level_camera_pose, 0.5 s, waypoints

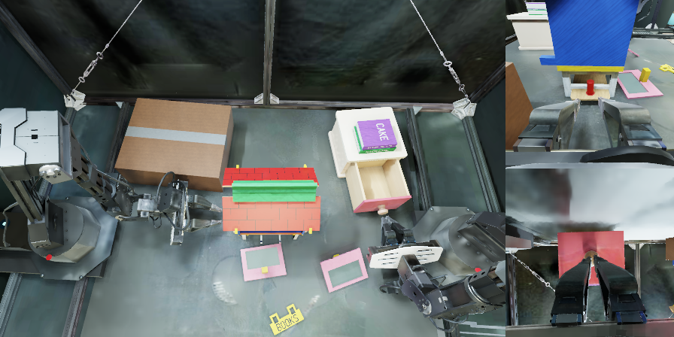R 311 733 197, -7 51 86, -100 1 -9, 0. L -99 748 216, 96 29 0, 0 -2 -100, 22. Camera 792, -1 91 42, 100 1 0
R578683299493551586400501491000 L475687304596529500500498400022

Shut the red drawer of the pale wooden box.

R577683309492550586400500491000 L475687304596529500500498400023
